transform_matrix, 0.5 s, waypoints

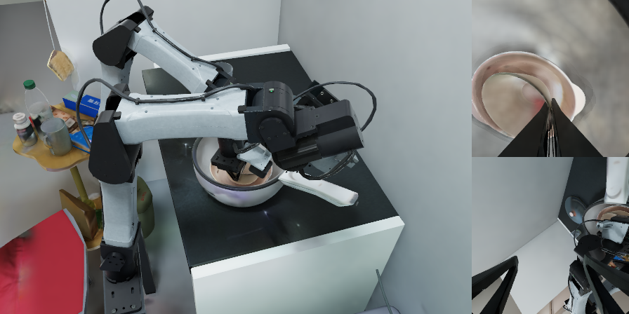R 392 -157 355, 46 82 -35, -60 -1 -80, 98. L 299 -20 71, 12 -5 -99, -64 -76 -3, 5. Camera 118 -722 852, 18 69 -70, 97 -24 1
right matrix: 0.657 -0.596 0.462 0.392 -0.578 -0.006 0.816 -0.157 -0.484 -0.803 -0.349 0.355; gripper: 0.098
left matrix: 0.756 -0.645 0.116 0.299 -0.643 -0.764 -0.055 -0.020 0.124 -0.033 -0.992 0.071; gripper: 0.005

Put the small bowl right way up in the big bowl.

right matrix: 0.656 -0.597 0.462 0.392 -0.579 -0.006 0.815 -0.157 -0.484 -0.802 -0.350 0.356
left matrix: 0.761 -0.639 0.109 0.297 -0.637 -0.769 -0.060 -0.020 0.122 -0.023 -0.992 0.068; gripper: 0.000
